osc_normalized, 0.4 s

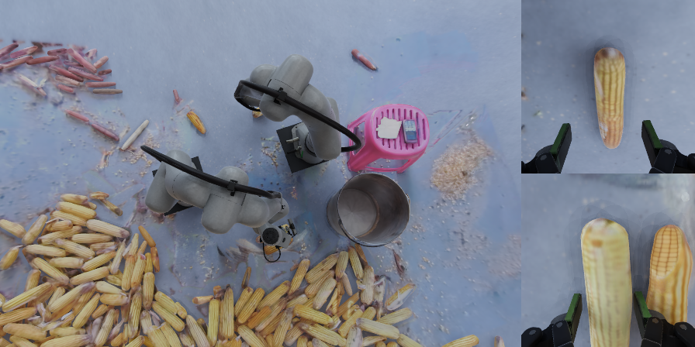R 331 8 15, 0 8 -100, 100 7 0, 57. L -325 193 92, 1 -2 -100, -98 -21 0, 76. Camera 307 -56 1672, -18 6 -98, 32 95 0

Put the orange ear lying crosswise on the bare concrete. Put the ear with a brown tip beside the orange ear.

[-0.002, -0.003, 0.212, -0.011, -0.003, 0.025, -0.99, 0.005, 0.000, -0.209, -0.001, 0.004, 0.005, -0.78]
